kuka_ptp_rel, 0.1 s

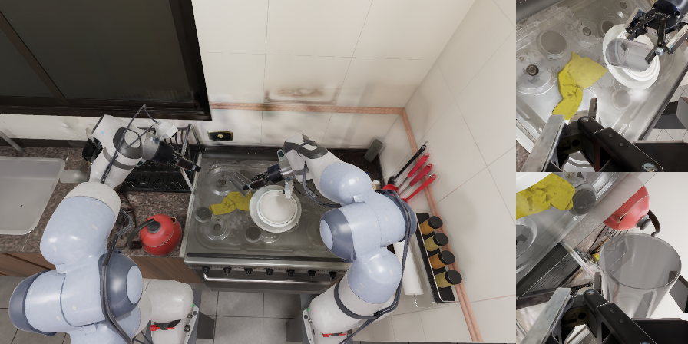R joints 16 12 -1 -127 75 112 -88, 460 39 242, -18 88 -45, -73 19 66, 68. L joints -2 -20 14 -133 -40 106 -118, 452 231 389, 8 -68 -73, -62 -60 49, 80. Camera -95 -1 1251, 53 -1 -85, 3 -100 3

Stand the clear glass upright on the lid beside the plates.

R: PTP_REL {A1 0.77, A2 0.48, A3 0.45, A4 0.00, A5 1.00, A6 1.04, A7 10.79}
R: GRIP(27.9)
L: PTP_REL {A1 0.57, A2 -0.38, A3 0.59, A4 0.93, A5 1.01, A6 -0.99, A7 0.33}
L: GRIP(79.4)
